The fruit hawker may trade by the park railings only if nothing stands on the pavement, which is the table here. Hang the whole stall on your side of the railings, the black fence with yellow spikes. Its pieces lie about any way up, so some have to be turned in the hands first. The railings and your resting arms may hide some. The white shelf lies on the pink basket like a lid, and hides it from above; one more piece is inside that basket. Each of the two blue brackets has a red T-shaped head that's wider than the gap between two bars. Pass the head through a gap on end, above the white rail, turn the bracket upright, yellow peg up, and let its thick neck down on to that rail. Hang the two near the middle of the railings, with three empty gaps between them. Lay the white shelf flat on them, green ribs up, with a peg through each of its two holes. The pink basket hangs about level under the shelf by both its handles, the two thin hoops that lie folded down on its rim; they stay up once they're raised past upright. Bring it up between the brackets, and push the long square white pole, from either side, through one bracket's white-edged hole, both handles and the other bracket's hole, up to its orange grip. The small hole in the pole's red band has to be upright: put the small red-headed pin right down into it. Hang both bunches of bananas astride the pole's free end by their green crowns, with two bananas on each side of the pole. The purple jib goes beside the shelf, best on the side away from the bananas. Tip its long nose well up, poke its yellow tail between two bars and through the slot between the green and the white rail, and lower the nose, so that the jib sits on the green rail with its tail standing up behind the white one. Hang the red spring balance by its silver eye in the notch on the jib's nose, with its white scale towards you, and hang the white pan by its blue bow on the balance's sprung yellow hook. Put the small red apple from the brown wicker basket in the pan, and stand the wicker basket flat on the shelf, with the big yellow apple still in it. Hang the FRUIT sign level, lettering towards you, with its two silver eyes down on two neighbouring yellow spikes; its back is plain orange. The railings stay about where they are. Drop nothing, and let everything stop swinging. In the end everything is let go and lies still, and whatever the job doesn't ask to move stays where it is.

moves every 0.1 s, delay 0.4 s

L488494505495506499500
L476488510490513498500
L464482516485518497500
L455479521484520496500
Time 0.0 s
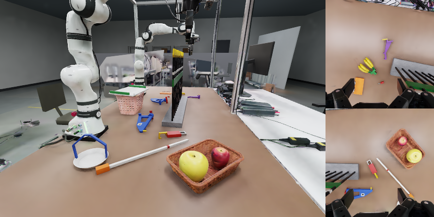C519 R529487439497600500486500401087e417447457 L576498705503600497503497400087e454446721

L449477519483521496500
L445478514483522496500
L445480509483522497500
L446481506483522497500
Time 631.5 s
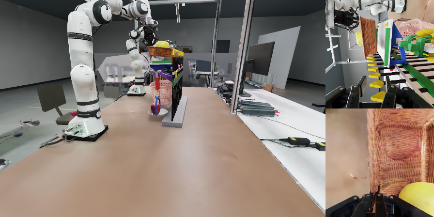C519 R475490582514599498598486483005e407447483 L529492668498521402501598521043e416443733

R506500500498503496495
R506499499498503496495
R505498499499503496495
R505497499499503496495
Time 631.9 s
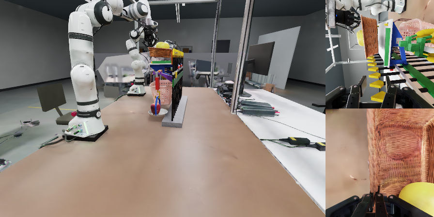C519 R475491584514599498598486484005e407448484 L529492668498521402501598521043e416443733

R504497499499502497495
R503498500
R502499500
hold
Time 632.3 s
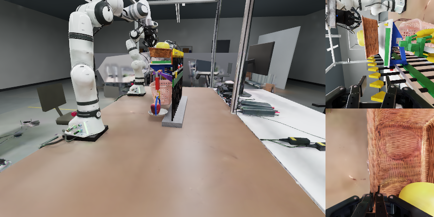C519 R476491584516599497597484482005e408448484 L529492668498521402501598521043e416443733

hold
hold
hold
hold
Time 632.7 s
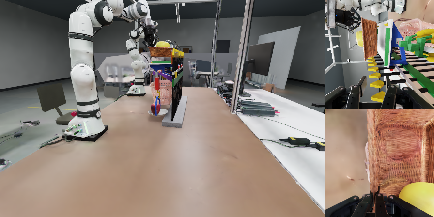C519 R477491584518598496597482481005e408448484 L529492668498521402501598521043e416443733

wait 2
R503504499500500499495
R507508499501500498495
R511513499501500497495
R514517499501499497495
R516520496501500496495
R516521494501500496495
R513520493500500497495
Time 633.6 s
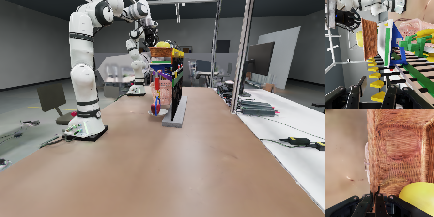C519 R477491585518598497597482481005e408448484 L529492668498521402501598521043e416443733

R509519492
R506517491
R505515492
R504512491
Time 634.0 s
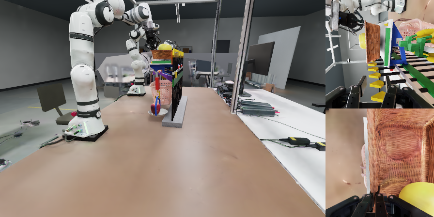C519 R482497586520598498596480481005e409448484 L529492668498521402501598521043e416443733

R503511491
R503511491
R502511491
R502512490
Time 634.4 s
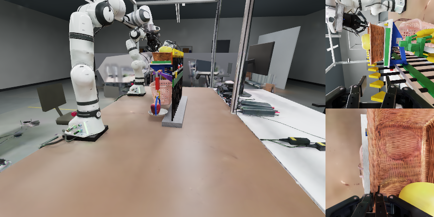C519 R483500586521598498596479482005e409448484 L529492668498521402501598521043e416443733

R502509490
R502506490
R502505489
R502505489
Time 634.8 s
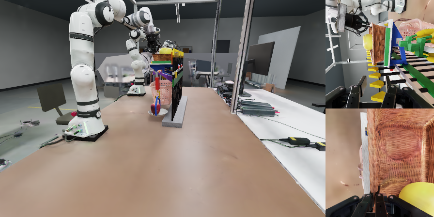C519 R483503587521598498596479482005e409448484 L529492668498521402501598521043e416443733

R501505489
R501505489
R500505489
R499504491
R498504494
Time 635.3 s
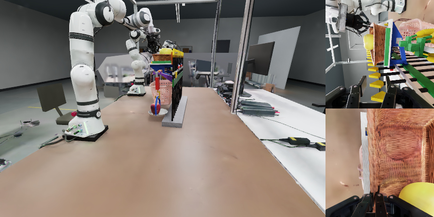C519 R483503587521598499596479482005e408448484 L529492668498521402501598521043e416443733

R498504497
R498504499
R498504500
R498504501
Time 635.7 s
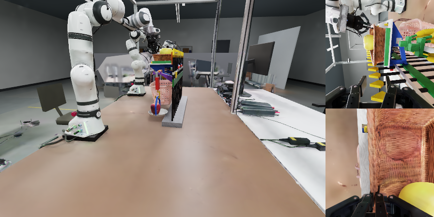C519 R484503584523597498595477481005e407447482 L529492668498521402501598521043e416443733

R498503501
R498503501
R498503501
R498503501
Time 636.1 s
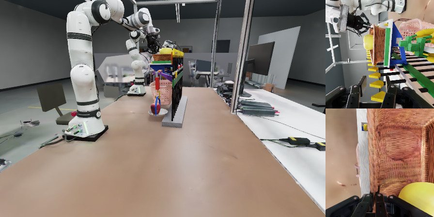C519 R484503584524597498595477481005e406447482 L529492668498521402501598521043e416443733

R498503501
R498503501
R498503501
R498503501500499501527
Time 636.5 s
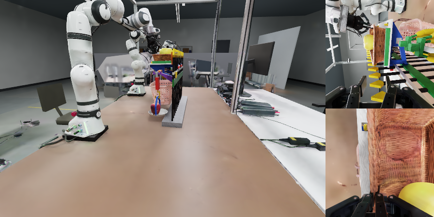C519 R484504584523597498595477481005e406447482 L529492668498521402501598521043e416443733

R498503501500499501527
R498503501500499501525
R501498502500500499515
R503494503501500498505
R503493503
R503493503
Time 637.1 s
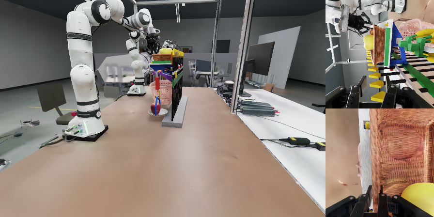C519 R483506583521598498596479482026e406447482 L529492668498521402501598521043e416443733

R503493503
R502494502
R502496501
hold
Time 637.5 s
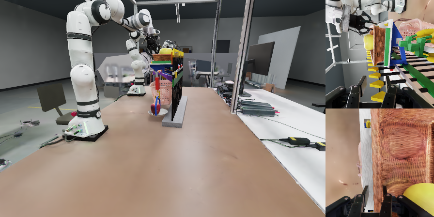C519 R483506584521598498596479482031e406447482 L529492668498521402501598521043e416443733

hold
R499494500
R497487501
R492471501
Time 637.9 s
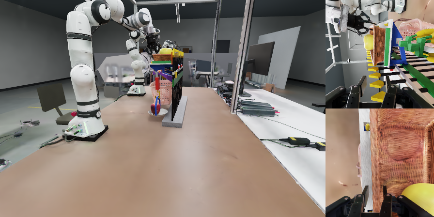C519 R483504584522598499596478482031e406447482 L529492668498521402501598521043e416443733

R488458499
R485447497
R484443497
R488460497498501502500
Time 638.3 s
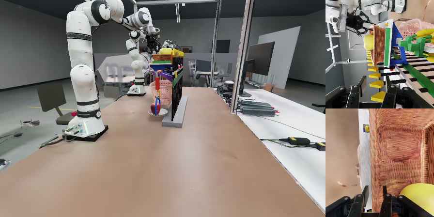C519 R483502585523597500596477482031e406447482 L529492668498521402501598521043e416443733

R493479499498501503500
R498496500498501503500
R500504501498501504500
R500506501498500503500
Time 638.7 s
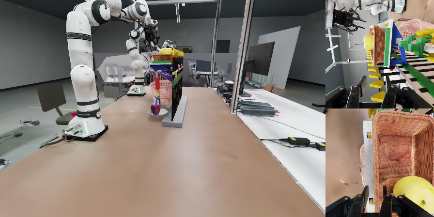C519 R480487585525597500595475482031e405447482 L529492668498521402501598521043e416443733

R498505500498500503500
R498502500
hold
hold
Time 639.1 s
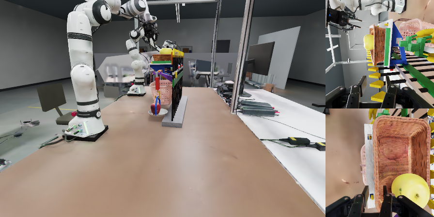C519 R479483584525597500595476482031e406447483 L529492668498521402501598521043e416443733

hold
hold
hold
hold
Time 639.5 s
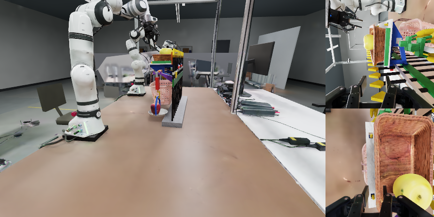C519 R479484585522597499596478482031e407448484 L529492668498521402501598521043e416443733

hold
hold
hold
hold
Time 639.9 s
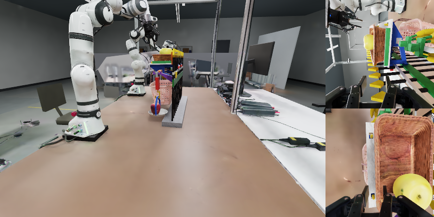C519 R479483585522597499596478482031e408448484 L529492668498521402501598521043e416443733

hold
hold
hold
hold
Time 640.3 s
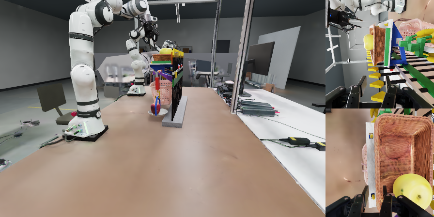C519 R479483585522597499596478482031e408448484 L529492668498521402501598521043e416443733

hold
hold
hold
hold
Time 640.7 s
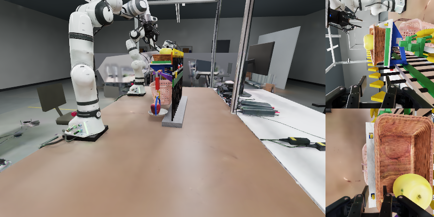C519 R479483585522597499596478482031e408448484 L529492668498521402501598521043e416443733

done
